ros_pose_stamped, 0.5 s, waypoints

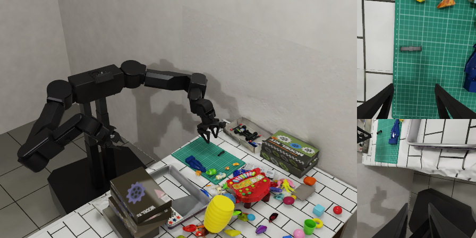R 515 -81 156, 22 64 -74, 28 -77 -58, 29. L 627 358 75, 31 6 -95, 23 -97 1, 59. Base. Camera 1783 -622 1225, -68 46 -56, 56 83 0
right_pose: {position: {x: 0.5147, y: -0.0814, z: 0.1556}, orientation: {x: -0.927, y: -0.099, z: -0.154, w: 0.327}}
right_gripper: {position: 0.0286}
left_pose: {position: {x: 0.6274, y: 0.3582, z: 0.0755}, orientation: {x: -0.980, y: -0.117, z: -0.162, w: 0.012}}
left_gripper: {position: 0.0591}
base: {forward: 0.0000, left: 0.0000, turn_left: 0.000}

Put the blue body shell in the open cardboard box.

right_pose: {position: {x: 0.5148, y: -0.0813, z: 0.1556}, orientation: {x: -0.927, y: -0.099, z: -0.154, w: 0.327}}
right_gripper: {position: 0.0299}
left_pose: {position: {x: 0.5970, y: 0.2176, z: 0.0783}, orientation: {x: -0.992, y: -0.069, z: -0.108, w: 0.002}}
left_gripper: {position: 0.0596}
